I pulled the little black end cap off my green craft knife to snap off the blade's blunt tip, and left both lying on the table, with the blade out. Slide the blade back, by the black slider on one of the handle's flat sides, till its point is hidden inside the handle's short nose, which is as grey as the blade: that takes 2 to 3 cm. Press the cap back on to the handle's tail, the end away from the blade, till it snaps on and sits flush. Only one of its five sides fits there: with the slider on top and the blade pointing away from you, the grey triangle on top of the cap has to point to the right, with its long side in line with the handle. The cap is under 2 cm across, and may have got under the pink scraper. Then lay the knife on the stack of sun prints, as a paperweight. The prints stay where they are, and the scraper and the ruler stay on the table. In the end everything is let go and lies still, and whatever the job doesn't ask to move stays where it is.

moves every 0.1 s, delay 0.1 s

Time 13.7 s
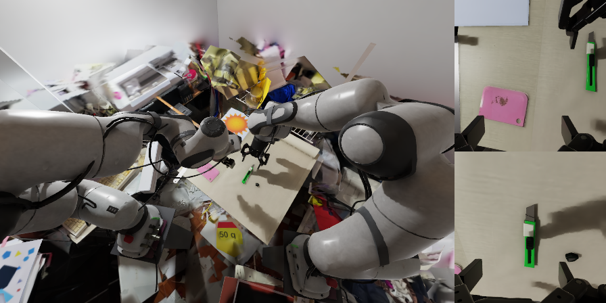C559 R528701350474586457585500448088e580561296 L488675343501598520585510449089e407547271

hold
hold
hold
hold
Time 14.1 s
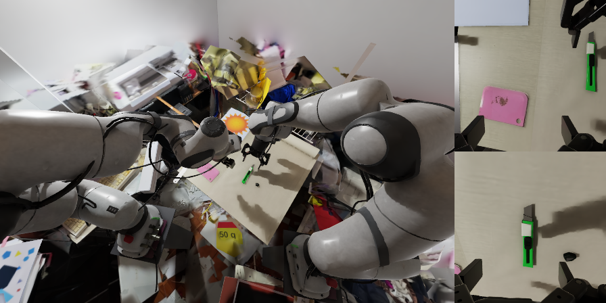C559 R529700350474587458585500447088e580561296 L488675343501598520585510449089e407547271

hold
hold
R500504501496500502460
R502508502493500504460
R504517504487501508460 L509504495499501500500
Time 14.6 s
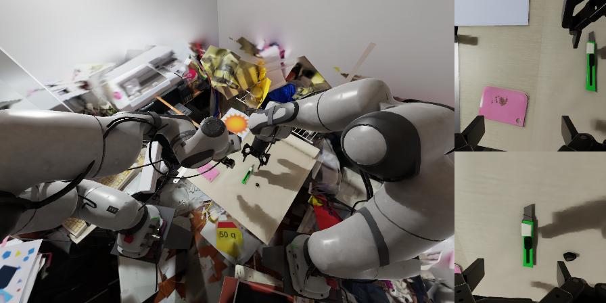C559 R529701349473586457585500447074e581562298 L488675343501598520585510449089e408547271

R505525506481501512466 L518509490497501500500
R502527509481500513476 L535519483495501500500
R499527511482501513486 L548528478493500501500
R494523510487501511500 L561540480491498501500
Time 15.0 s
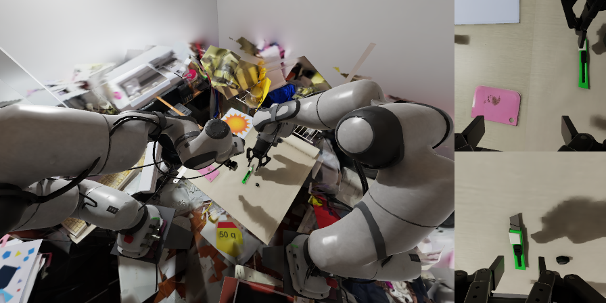C559 R533706349468578447585498447041e583567304 L493678340501598518584509446089e410548276

R491518508492500508500 L571549484489498500500
R490511507495500506500 L572554497487497498500
R491505505497499505500 L569558507486496498500
R492502504497499504500 L555553515487496499500
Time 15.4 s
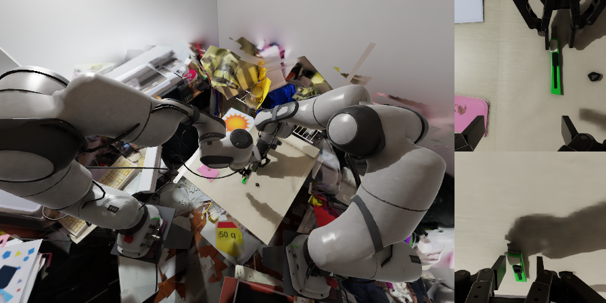C559 R533713350464573442584498446039e586575312 L511690336500599511583507444089e420553304

R493500503498499504500 L543546518490496499500
R493500503497499504500 L530529513495497499500
R493500502497500503500 L520513507498498499500
R493500502497500503500 L513501502
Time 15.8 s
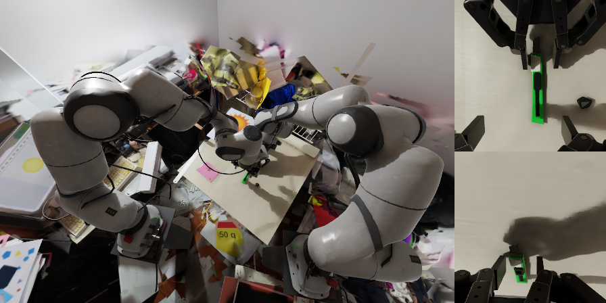C559 R533713351464573442584499446039e586576312 L519702340499600501584501445089e427564323

R494500502498500503500 L509495501
R494500502498500503500 L506493501503499500500
R494500502498500503500 L505494501503498500500
R496500502 L503495500
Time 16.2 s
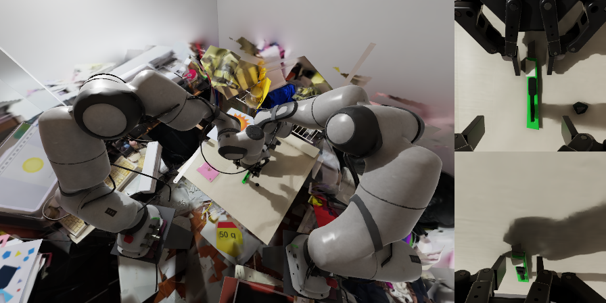C559 R531712351463571441584499446039e586577313 L522703341499600501584501446089e428566325

R498501502 L501497500
L499498501
L498498501
L498498501
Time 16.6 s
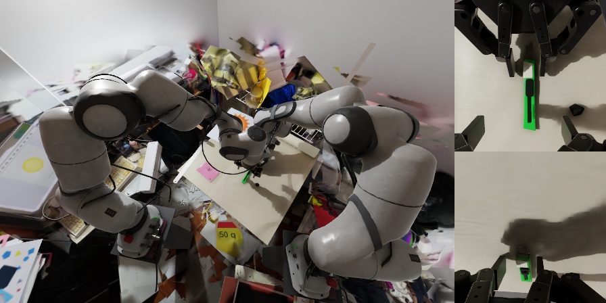C559 R531713351462570440584500446039e585578314 L523702340500600502585502447089e429565324

L498498501
L498499501
L498500500
L498501499
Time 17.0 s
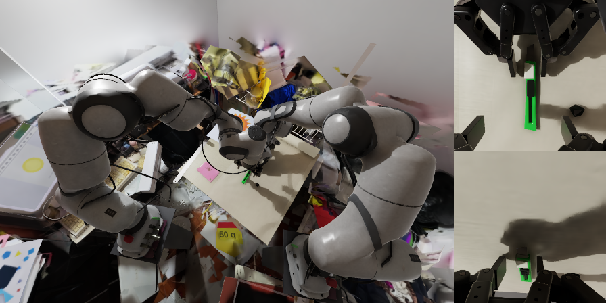C559 R531713351462570440584500446039e585578314 L523702341499600503585502447089e429565324

L498501499
L498501499
R500499500500500500460 L500502502500500500460
R499499501500500500460 L502503506500500499460
R499499501500500500464 L505508510500500499460
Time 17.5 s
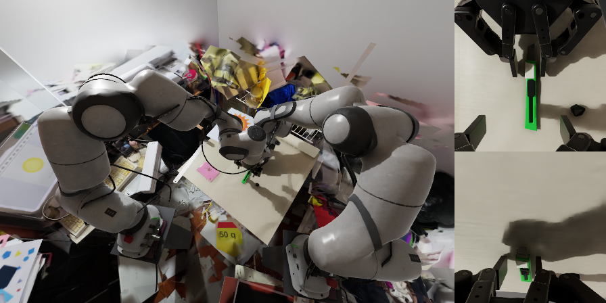C559 R531713351462570440584500446031e585578314 L522702341499600503585502447081e429565324

R500499501500500500475 L508511513500501499460
R500499501500500500482 L511511511499501499463
R500499501500500500482 L514514507499501499473
R500499501500500500482 L514516504498501498483
